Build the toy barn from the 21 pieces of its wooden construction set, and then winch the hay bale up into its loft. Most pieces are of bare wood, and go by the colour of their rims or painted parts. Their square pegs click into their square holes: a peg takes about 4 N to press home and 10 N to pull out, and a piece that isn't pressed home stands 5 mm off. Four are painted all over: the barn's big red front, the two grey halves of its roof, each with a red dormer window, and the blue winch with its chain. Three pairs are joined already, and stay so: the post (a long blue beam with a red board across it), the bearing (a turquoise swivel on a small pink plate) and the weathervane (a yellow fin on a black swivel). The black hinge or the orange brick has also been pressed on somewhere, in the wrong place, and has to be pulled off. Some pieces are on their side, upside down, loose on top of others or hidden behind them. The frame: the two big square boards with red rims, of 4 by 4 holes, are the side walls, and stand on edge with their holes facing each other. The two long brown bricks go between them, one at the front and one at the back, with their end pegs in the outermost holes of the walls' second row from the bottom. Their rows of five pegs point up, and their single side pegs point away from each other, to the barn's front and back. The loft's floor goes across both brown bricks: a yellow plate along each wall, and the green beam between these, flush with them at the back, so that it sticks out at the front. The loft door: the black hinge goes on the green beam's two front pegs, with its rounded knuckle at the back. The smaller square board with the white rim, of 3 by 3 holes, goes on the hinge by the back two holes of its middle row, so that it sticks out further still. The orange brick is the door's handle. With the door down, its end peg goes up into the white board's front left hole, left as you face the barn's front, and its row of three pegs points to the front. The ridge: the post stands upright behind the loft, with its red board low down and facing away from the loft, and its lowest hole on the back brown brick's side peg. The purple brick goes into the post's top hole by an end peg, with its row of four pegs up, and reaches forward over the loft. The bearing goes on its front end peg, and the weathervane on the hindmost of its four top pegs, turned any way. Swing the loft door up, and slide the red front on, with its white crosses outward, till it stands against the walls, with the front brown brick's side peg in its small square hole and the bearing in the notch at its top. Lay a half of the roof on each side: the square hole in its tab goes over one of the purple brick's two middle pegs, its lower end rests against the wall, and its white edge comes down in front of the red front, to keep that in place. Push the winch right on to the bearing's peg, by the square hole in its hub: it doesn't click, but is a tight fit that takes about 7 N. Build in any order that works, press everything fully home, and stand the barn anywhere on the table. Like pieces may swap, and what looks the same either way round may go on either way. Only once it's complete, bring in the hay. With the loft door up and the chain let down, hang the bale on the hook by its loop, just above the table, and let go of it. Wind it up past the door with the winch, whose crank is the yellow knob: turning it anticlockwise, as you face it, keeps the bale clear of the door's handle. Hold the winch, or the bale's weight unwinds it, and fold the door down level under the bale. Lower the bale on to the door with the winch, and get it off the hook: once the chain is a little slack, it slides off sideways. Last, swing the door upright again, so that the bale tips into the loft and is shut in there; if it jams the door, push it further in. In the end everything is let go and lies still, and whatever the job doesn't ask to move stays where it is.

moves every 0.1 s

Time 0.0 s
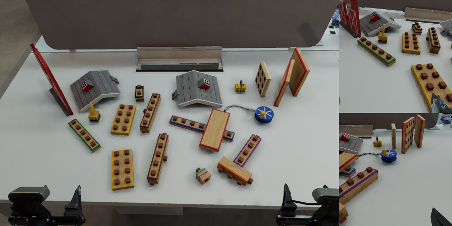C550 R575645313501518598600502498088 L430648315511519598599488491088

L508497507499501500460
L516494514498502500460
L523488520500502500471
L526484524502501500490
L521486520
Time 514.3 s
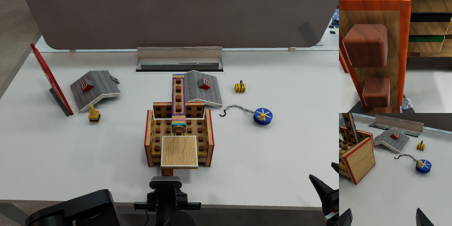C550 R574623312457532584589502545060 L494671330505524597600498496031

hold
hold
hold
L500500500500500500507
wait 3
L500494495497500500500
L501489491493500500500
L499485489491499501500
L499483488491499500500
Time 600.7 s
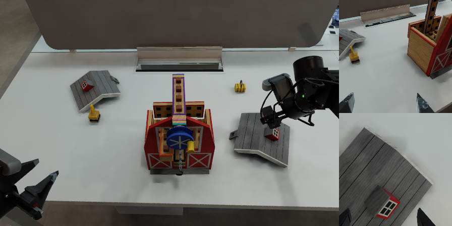C550 R574648367492592539593493536062 L429624316549529582586498449059

R500505497490481492500
R500505496490480493500
R501505496490480494500
R501506495490480494500
R500506493490480495500
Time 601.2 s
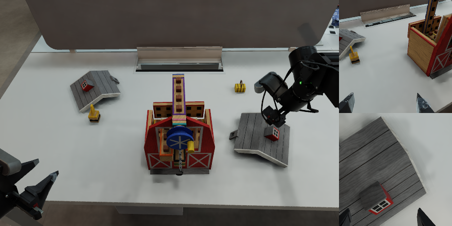C550 R573648368491596526577490563062 L429624316549529582586498449059

R500505492490480495500
R500505491490480496500
R501506490489480497500
R500506489489479497500
R500506487489479498500
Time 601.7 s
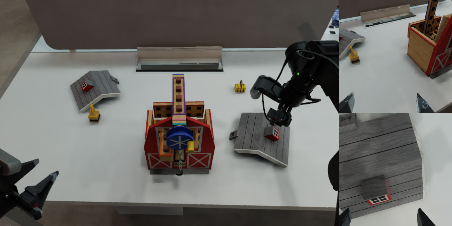C550 R573648367491599512553495584062 L429624316549529582586498449059

R500508488491483499500
R499511489492487500500
R499512491494489500500
R499511491494490500500
R500509492495492500500
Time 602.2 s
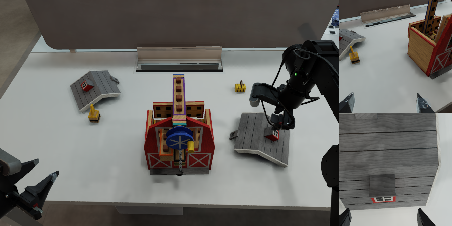C550 R573651365491600503537500593062 L429624316549529582586498449059

R500507493495496500500
R500504494496498500500
R500504494497499500500
R501504495497499500500
R501503496
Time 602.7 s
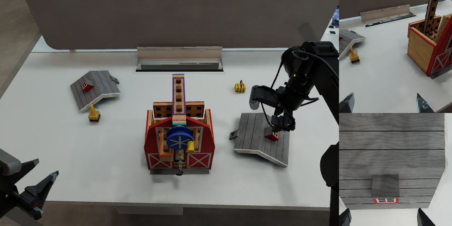C550 R573652364491600501534502594062 L429624316549529582586498449059

R500502496
R500503497
R500502498
hold
hold
R500510500
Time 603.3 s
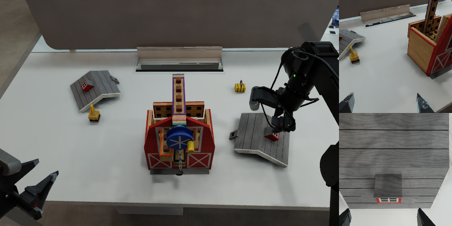C550 R573654363491600499534504594062 L429624316549529582586498449059

R499518501
R499517503
R499506505503500500500
R499503505503500500500
R499504504
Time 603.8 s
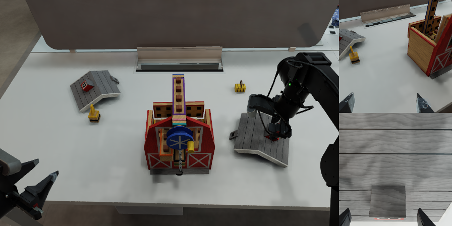C550 R572661363491600498534505594062 L429624316549529582586498449059

R499506503
R499504503
R499503503
R499504503
R499504503
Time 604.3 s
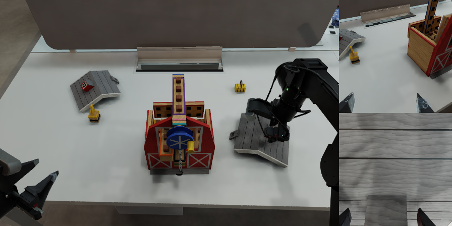C550 R572665363491600498534505594062 L429624316549529582586498449059

R499501503
R499498502
R499497502
R499497502
R499497502
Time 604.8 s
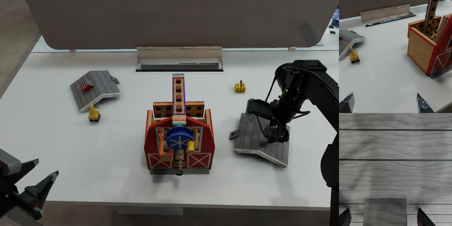C550 R572666363491600498534505594062 L429624316549529582586498449059

R499497502
R499497502
R499497501
hold
hold
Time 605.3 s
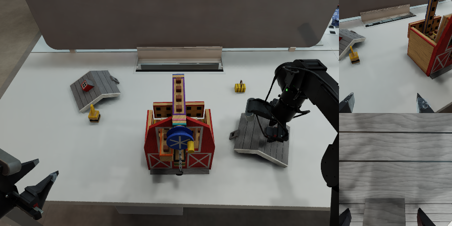C550 R572665363491600499534504594062 L429624316549529582586498449059

hold
hold
R500500500501500500460
R500500500501500500460
R500500500500500500460
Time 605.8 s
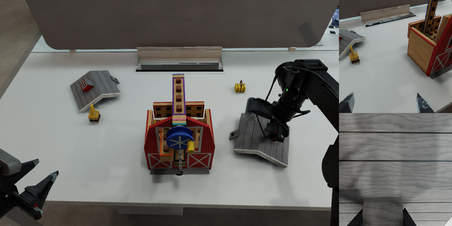C550 R572665364491600500534503594034 L429624316549529582586498449059

R500501499499500500467
R500501499499500500467
R500502499500500500467
hold
hold
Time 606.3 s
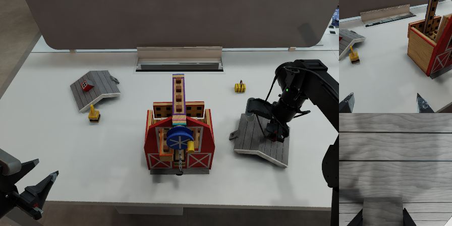C550 R572665363491600500534503594034 L429624316549529582586498449059

hold
hold
R498490499
R496479498501500502490
R493463498507499503490
R490451498512499505490
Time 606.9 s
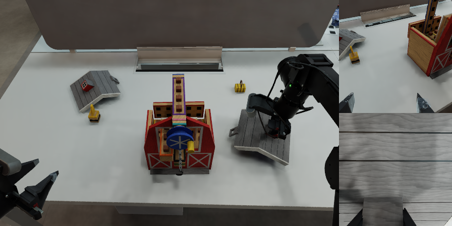C550 R571656363489599505533499594034 L429624316549529582586498449059

R482446498515496509490
R476449497516494512490
R469452493511492515490
R465451491508491517490
R463451485505490519490
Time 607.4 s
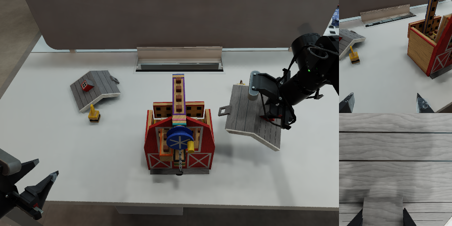C550 R558633360468592521526487596034 L429624316549529582586498449059

R463451481504489519490
R463456484504488519490
R463462488504488520490
R464472494504489520490
R465478499504489520490
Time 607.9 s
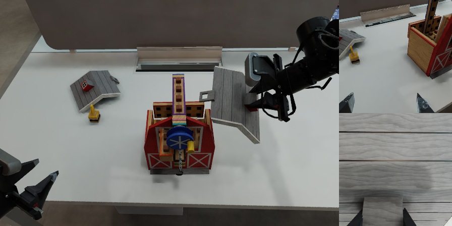C550 R542616355440578519513487598034 L429624316549529582586498449059

R466482502503488521490
R467484504503488521490
R471494501496490519490
R475501498492492516490
R484503496492495511490
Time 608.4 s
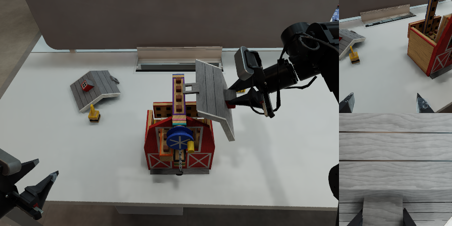C550 R530615356421561506502493600034 L429624316549529582586498449059

R488503497495497507490
R489502498497499506490
R489504499496499505490
R491501500498499505490
R492500500498499505490
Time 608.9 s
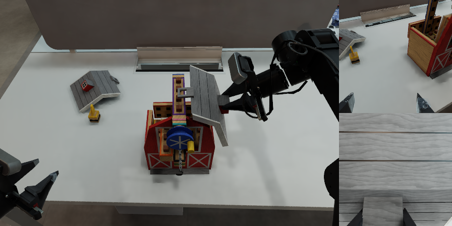C550 R527619355419559501500498600034 L429624316549529582586498449059

R492502500498499504490
R492501500498499504490
R492502500497500504490
R494500500498500504490
R495497500499500504490
